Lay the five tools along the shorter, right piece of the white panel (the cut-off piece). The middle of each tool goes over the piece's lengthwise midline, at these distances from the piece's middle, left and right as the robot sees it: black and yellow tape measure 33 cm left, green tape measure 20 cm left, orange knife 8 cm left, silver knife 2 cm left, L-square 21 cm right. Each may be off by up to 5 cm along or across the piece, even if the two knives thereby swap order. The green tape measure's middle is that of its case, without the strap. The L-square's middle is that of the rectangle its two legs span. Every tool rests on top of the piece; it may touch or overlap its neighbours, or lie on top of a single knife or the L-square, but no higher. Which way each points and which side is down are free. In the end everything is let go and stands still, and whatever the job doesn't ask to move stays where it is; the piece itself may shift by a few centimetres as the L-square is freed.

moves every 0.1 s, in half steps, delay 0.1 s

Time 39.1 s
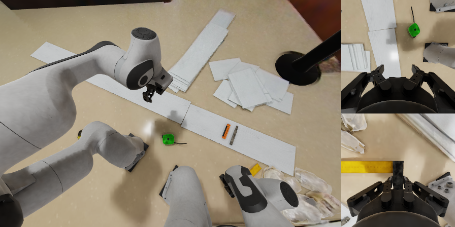C571 R585690200484597481415477452030e519541199 L479639323496600496445494417085e416549228

R499476512
R502482514
R503484512
R502484511
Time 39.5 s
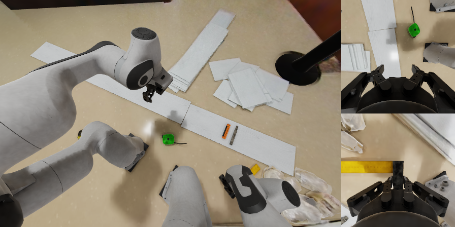C571 R584689200483597480416475452030e517541198 L479639323496600496445494417085e416549228

R503484510
R502486507
R502490504
R500496500
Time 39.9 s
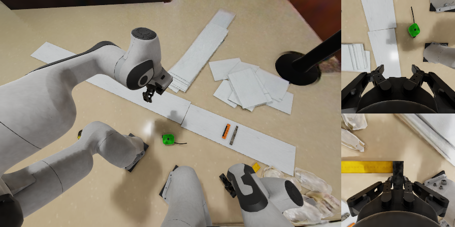C571 R585687202482597481417475451030e515541198 L479639323496600496445494417085e416549228

hold
R498504499
R498504499
R498504499
R498504499
R498504499
R498504499
R498504499
R498504499
R504484505501500498490
R509464511504500495490
R542462548509500487490
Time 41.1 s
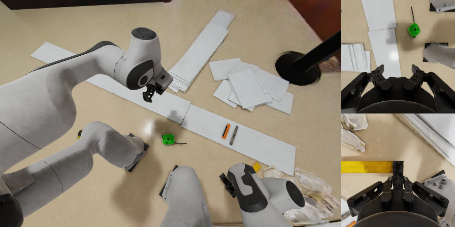C571 R585686202482597482416475451030e514542198 L479639323496600496445494417085e416549228

R573462586514498478490
R600476618514510471490
R614492635512524469490
R612506634509542474490
